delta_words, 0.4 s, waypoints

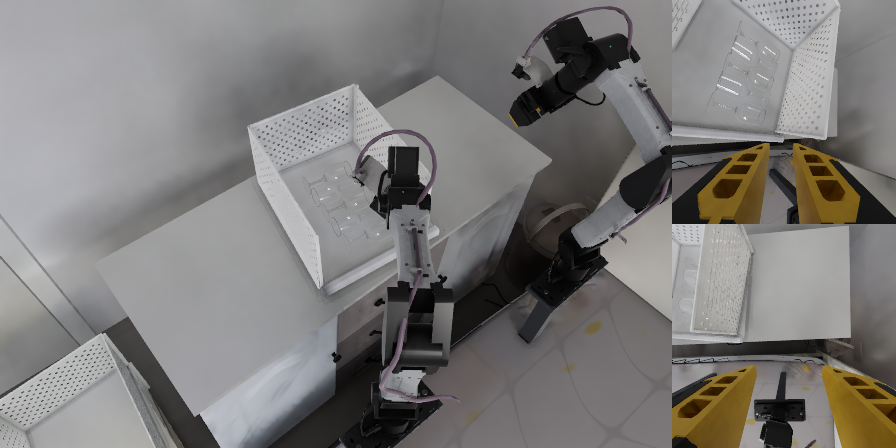R 427 823 919, -27 90 35, 80 0 60, 65. L 124 901 749, 1 72 69, 63 -54 56, 22. Camera 1169, 0 80 59, 100 0 0

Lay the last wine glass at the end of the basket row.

R right 0 close 1 L right 4 up 10 near 3 tipaway 2 cw 3 tipleft 1 open 1
